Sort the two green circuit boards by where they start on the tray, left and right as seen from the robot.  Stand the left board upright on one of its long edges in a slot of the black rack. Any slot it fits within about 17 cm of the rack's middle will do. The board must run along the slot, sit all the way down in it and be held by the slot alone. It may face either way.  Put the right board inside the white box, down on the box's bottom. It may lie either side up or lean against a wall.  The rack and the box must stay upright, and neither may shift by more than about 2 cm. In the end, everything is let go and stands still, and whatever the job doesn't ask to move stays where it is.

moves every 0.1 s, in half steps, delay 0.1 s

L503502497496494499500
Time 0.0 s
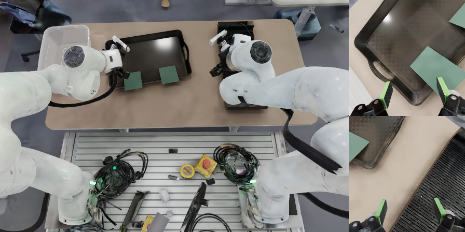C567 R550733412481586548578483560083e598622291 L441738410518587546585510448084e395623290

L508502493494486500500
L513502489489476500500
L515502484487470500500
L515502482485468499500
L515500484485468499500
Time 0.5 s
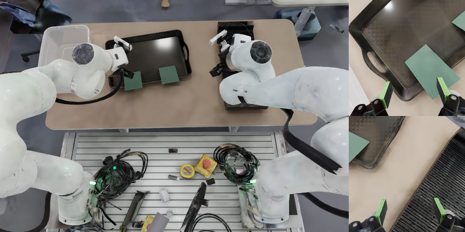C567 R550733412481586548578483560083e598622291 L444739406511591540593504464084e398623290

L513502484483468500500
L515504484484468502500
L518504485485468501500
L516504486485468499500
L516504486485468499500
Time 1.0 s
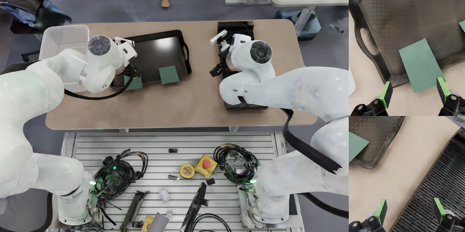C567 R550733412481586548578483560083e598622291 L448740401502596528600500493084e401623290

L518504485485468499500
L520510484489476500500
L514514486494488500500
L511514490496492499500
L510512492497494499500
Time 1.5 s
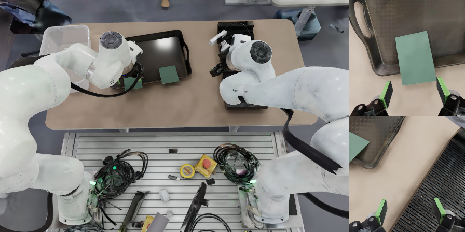C567 R550733412481586548578483560083e598622291 L452743397497598519599500513084e403624293

L508508493497494499500
L508508493
L508508493498496501500
L510510492498494501500
L505506496
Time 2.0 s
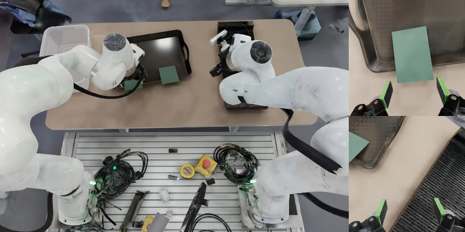C567 R550733412481586548578483560083e598622291 L454745395497599516598500517084e404624295

hold
hold
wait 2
L498514501
L498526501
L501524502
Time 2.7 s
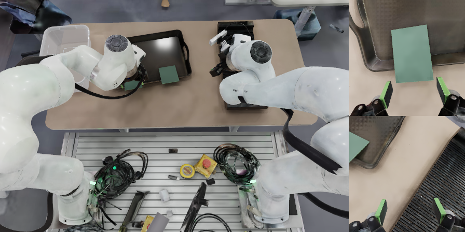C567 R550733412481586548578483560083e598622291 L454747395496599516598501519084e404624296

L501520502
L500514500
L500514500
L501514502
L501512502
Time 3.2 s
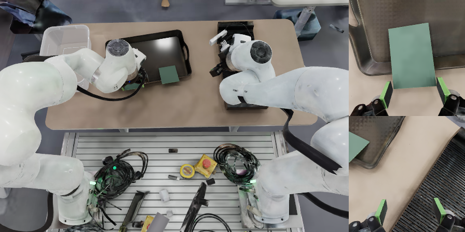C567 R550733412481586548578483560083e598622291 L454752395496599516598501519084e404624300

L502512499
L500514500
L499514503
L501512502502500499484
L503506501502500499484
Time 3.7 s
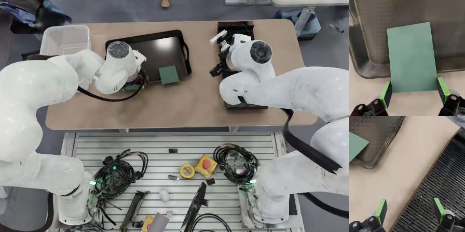C567 R550733412481586548578483560083e598622291 L454755395496599516598501519083e405624302

L500502500502500499487
L499500498500500500488
L499502498500500500488
L499500498500500500488
R496496499498506505460 L499486498
R489492500493510509460 L499472498
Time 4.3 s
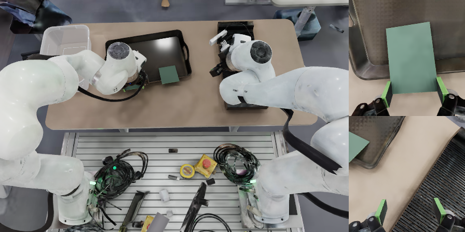C567 R550733412481586548578483560082e598622291 L454755395497599517598500519080e405624301

R478486499488516515460 L504446499
R474480499484522521460 L511432500499502496490
R473480497485524523466 L525430504496508489490
R475482496485524523475 L536436506496514482490
R478482497485524523484 L546460509496516478490
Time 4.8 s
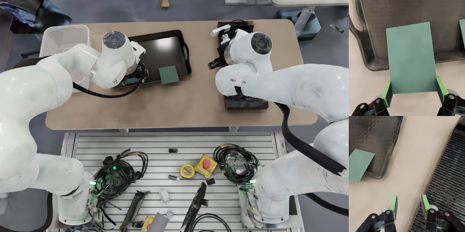C567 R545730412476587542589503545041e599622291 L457740396502599517599496515080e403624293

R476482498483524523492 L550474507496518478490
R476482498485524523500 L552484509496518478490
R476482498484524521500 L553484512496518476490
R476484498484524521500 L552484513496518476490
R476482498485524523500 L548486510496520476490
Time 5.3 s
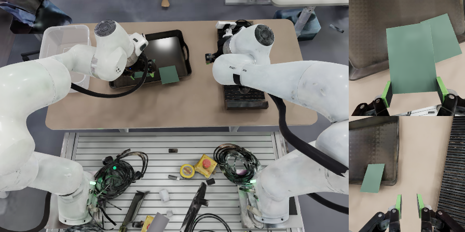C567 R539726411467587536594527521029e600622291 L470734398523597512597477500080e402624296

R477482500485524523500 L550484509496520476490
R478486497485524523500 L553484511496518476490
R477482500485524523500 L551484511496518476490
R476484498485524523500 L551484511496518476490
R476484498485524523500 L551482511496518476490
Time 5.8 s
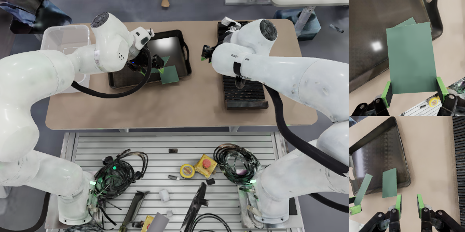C567 R533721411458584533588547494029e601622291 L482730400543590503589458485080e403624302

R475482501485524523500 L550482514496518476490
R477482500485524523500 L551484511496518476490
R474482499485522523500 L551484511497518475490
R476484498485522523500 L551482511498518477490
R477484500486522520500 L549482512496518478490
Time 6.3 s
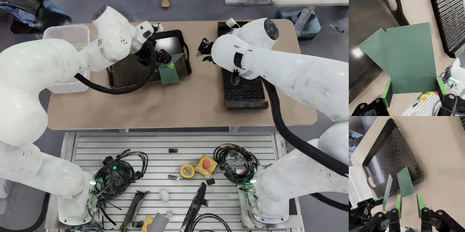C567 R527717411448579532573560467029e601622291 L494726402560580492576440473080e405626311

R485488501491514512500 L531488510497512486490
R487490500493512511500 L525492510498508488490
R487490500491514512500 L524490506500508487490
R485490499493512511500 L528488507500508487490
R487490500495510508500 L522494509498508490490
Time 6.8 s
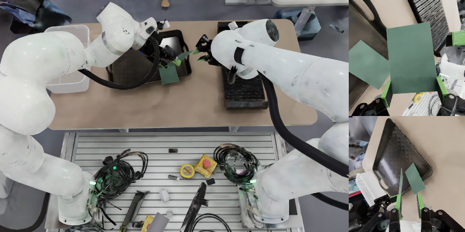C567 R524715411443576532559565452029e601622291 L502724404568572484565431467080e407629317

R492494501498506505500 L514494503498506494490
R492494501496506508500 L508496504
R489492500493510511500 L501498504
R487490498493512511500
R487490500493512509500
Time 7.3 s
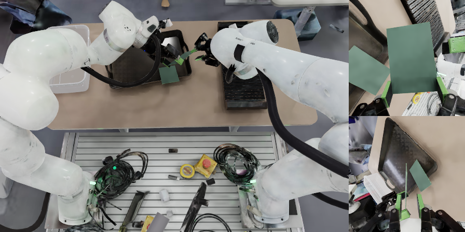C567 R521713411440573533550566444029e601622291 L505723404570569481561429466080e408630320

R489490500496508508500
R494494500
hold
hold
hold
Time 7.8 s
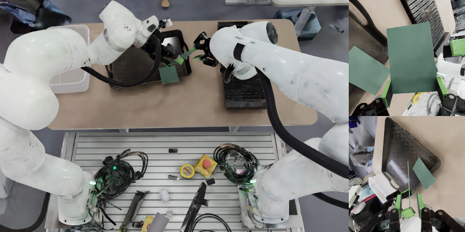C567 R520712411439572534545567440029e601622292 L505723405570569481561429466080e408630320

hold
R491512505
R484520508499498498500
R481526511
R487514511
R492508507
R491508505
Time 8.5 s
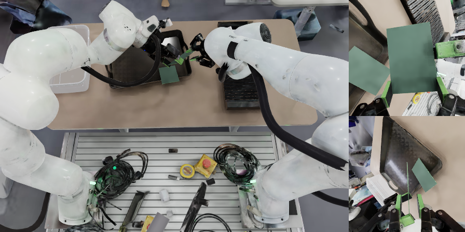C567 R517716412439572533546566441029e598622296 L505723405570569481561429466080e408630320

R488512509
R488512509
R490510508
R493508505
R495504504500500500470
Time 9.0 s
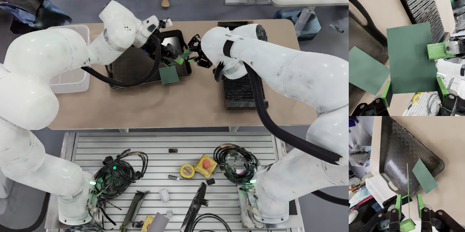C567 R514718413439572533546566441029e596622298 L505723405570569481561429466080e408630320

R497502503500500500470
R499500503500500500473
R498502501500500500482
R498502501500500500490
R501502502
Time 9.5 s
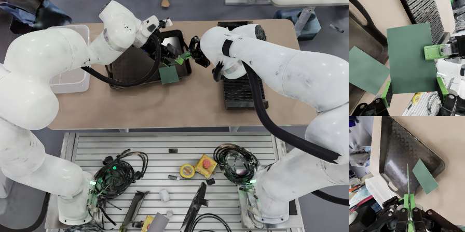C567 R514719414439572533546566441002e595622299 L505723405570569481561429466080e408630320

R501500502
R500500500 L500498500502500499514
hold
hold
hold
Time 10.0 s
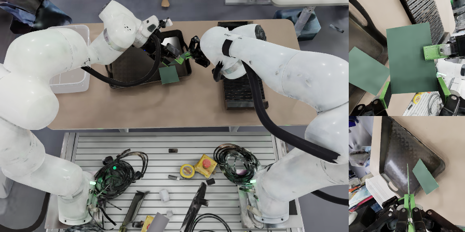C567 R514719414439572533546566441002e595622299 L505723405570569481561429465084e408630320

L493496498
L487490500
L470474500
L455464499498498501500
R518500504497504497498 L459486504497490514500
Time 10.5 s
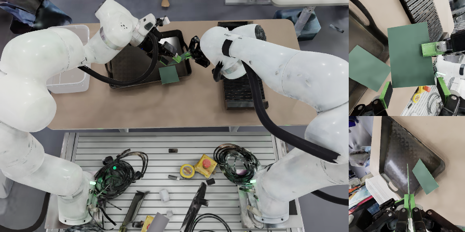C567 R514719414439572533546566441002e595622299 L501719405570569482561429466084e407629318

R537502508492510495498 L477514508495484527500
R560502512486516490498 L500534511495484532500
R567500510481518488498 L500530513495484527500
R554498508485514488498 L494520513496488518500
R553500506485514488498 L495520510499488520500
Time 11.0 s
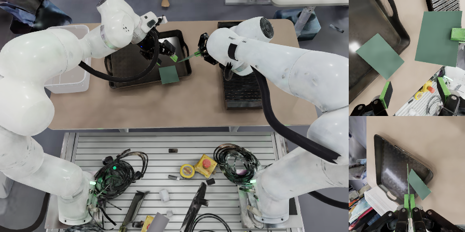C567 R526719417448579532542556429002e597622297 L496723407557581487578442478084e407628317

R559502510483518489498 L497524510496486523500
R555502510485514488498 L499520509497490520500
R553496511486514490498 L500520511497490520500
R557498509483518489498 L494524513496486525500
R555502510485514488498 L499520509497488520500
